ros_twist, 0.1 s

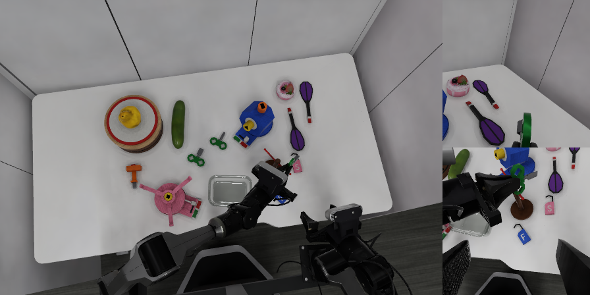R 130 -262 270, 69 24 -69, 12 -97 -22, 78. L 274 -221 185, 59 -72 -35, -72 -67 18, 6. Camera 65 2 1257, 27 -3 -96, -13 -99 0

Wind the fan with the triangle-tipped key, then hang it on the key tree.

right_twist: {linear: {x: 0.000, y: 0.000, z: 0.000}, angular: {x: 0.00, y: 0.00, z: 0.00}}
right_gripper: {position: 0.079}
left_twist: {linear: {x: -0.076, y: -0.044, z: -0.024}, angular: {x: -0.14, y: 0.04, z: -0.13}}
left_gripper: {position: 0.000}
